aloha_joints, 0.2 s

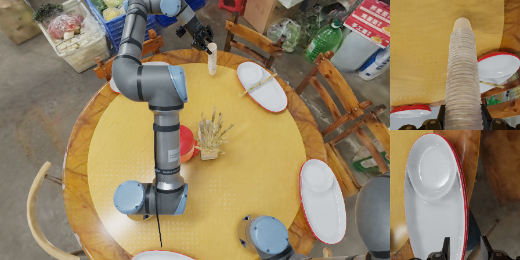R joints -140 -107 -99 -91 103 -67, 235 -642 138, -10 48 -87, 20 -85 -49, 40. L joints -77 -138 -45 -117 49 -48, 746 111 211, -22 -72 -66, 96 -29 0, 43. Camera -51 -5 1074, 39 10 -92, 24 -97 0
[-1.339, -2.416, -0.782, -2.042, 0.862, -0.844, 0.49, -2.442, -1.866, -1.719, -1.590, 1.800, -1.163, 0.46]

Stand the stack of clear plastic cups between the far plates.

[-1.339, -2.418, -0.787, -2.033, 0.862, -0.847, 0.02, -2.442, -1.866, -1.719, -1.590, 1.800, -1.163, 0.45]
